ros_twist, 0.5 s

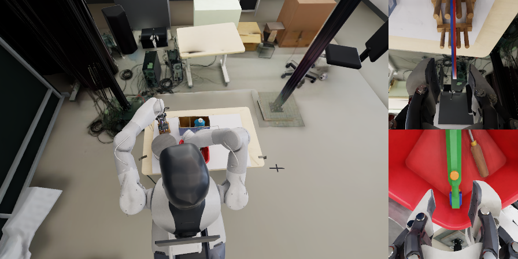R 366 -61 122, 15 -7 -99, -70 -72 -6, 46. L 601 176 195, 21 3 -98, -19 98 -1, 39. Camera -118 -34 1294, 48 -3 -87, -7 -100 0

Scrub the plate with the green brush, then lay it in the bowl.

right_twist: {linear: {x: 0.000, y: 0.000, z: 0.000}, angular: {x: 0.00, y: 0.00, z: 0.00}}
right_gripper: {position: 0.046}
left_twist: {linear: {x: -0.016, y: -0.001, z: 0.075}, angular: {x: -0.01, y: 0.00, z: -0.01}}
left_gripper: {position: 0.040}
